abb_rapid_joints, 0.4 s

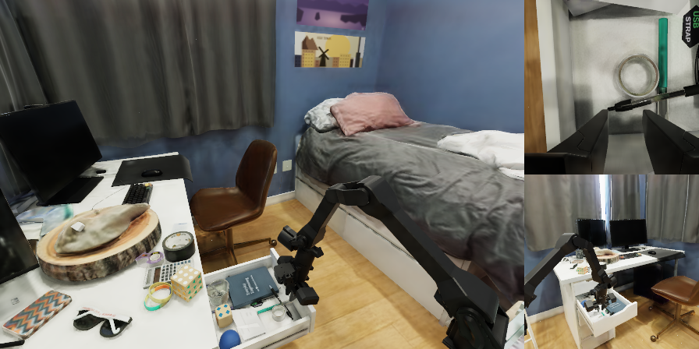R joints 15 146 78 -15 -16 -67, 153 -386 -142, 30 -4 -95, -12 -99 0, 22. Camera 474 79 537, -40 -83 -39, -90 44 -2
MoveAbsJ [15.1,145.9,77.8,-15.0,-16.1,-66.9], vmax, fine, tool0;
g_MoveTo 21.6;

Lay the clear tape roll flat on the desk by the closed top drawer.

MoveAbsJ [15.7,148.8,79.3,-13.3,-16.4,-66.6], vmax, fine, tool0;
g_MoveTo 21.3;
